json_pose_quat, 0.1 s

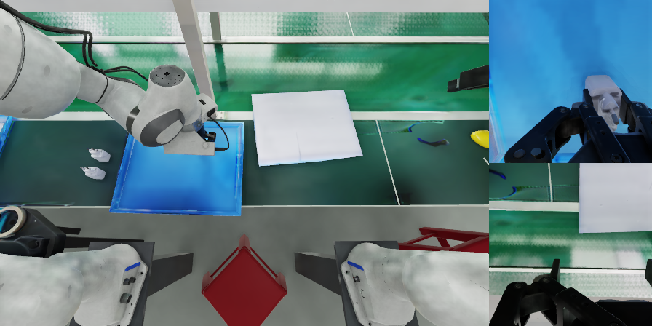R 346 -431 399, 47 1 -88, -2 100 0, 88. L 394 158 38, 0 0 -100, 5 100 0, 30. Camera 71 3 713, 36 -1 -93, 0 -100 0
{"right": {"position": [0.346, -0.431, 0.399], "rotation": [0.243, -0.011, 0.970, 0.002], "gripper": 0.088}, "left": {"position": [0.394, 0.158, 0.038], "rotation": [0.000, -0.024, -1.000, -0.001], "gripper": 0.030}}

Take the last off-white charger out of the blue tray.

{"left": {"position": [0.393, 0.160, 0.050], "rotation": [0.001, -0.024, -1.000, -0.002], "gripper": 0.000}}
